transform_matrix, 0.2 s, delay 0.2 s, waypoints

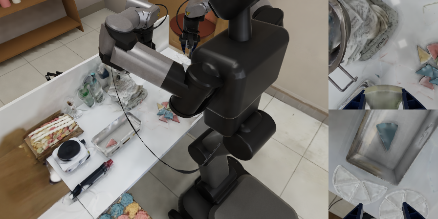R 451 -301 165, 0 0 -100, 75 66 0, 39. L 427 82 323, 19 -4 -98, -66 -75 -10, 34. Camera -276 610 1011, 45 -44 -77, -70 -72 0
right matrix: -0.662 0.750 0.000 0.451 0.750 0.662 0.002 -0.301 0.002 0.001 -1.000 0.165; gripper: 0.039
left matrix: 0.732 -0.655 0.186 0.427 -0.662 -0.749 -0.035 0.082 0.163 -0.098 -0.982 0.323; gripper: 0.034

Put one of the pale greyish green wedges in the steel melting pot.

right matrix: -0.666 0.746 0.000 0.451 0.746 0.666 -0.001 -0.302 -0.001 -0.001 -1.000 0.165; gripper: 0.038
left matrix: 0.737 -0.638 0.224 0.456 -0.646 -0.762 -0.042 0.094 0.198 -0.114 -0.974 0.365; gripper: 0.030
